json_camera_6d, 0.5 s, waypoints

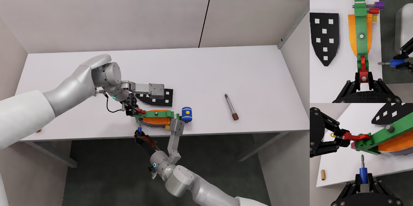R -59 116 807, -49 -45 75, 71 29 64, 15. L -73 25 810, 25 39 88, 0 91 -41, 16. Camera 867, -1 -47 -88
{"right": {"position": [-0.059, 0.116, 0.807], "rotation": [0.504, -0.846, -0.174, 0.709, 0.291, 0.642], "gripper": 0.015}, "left": {"position": [-0.073, 0.025, 0.810], "rotation": [0.968, -0.105, -0.230, 0.003, 0.914, -0.405], "gripper": 0.016}}

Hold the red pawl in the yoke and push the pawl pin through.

{"right": {"position": [-0.059, 0.116, 0.807], "rotation": [0.505, -0.846, -0.173, 0.709, 0.292, 0.641], "gripper": 0.000}, "left": {"position": [-0.073, 0.029, 0.820], "rotation": [0.968, -0.104, -0.230, 0.002, 0.914, -0.405], "gripper": 0.000}}
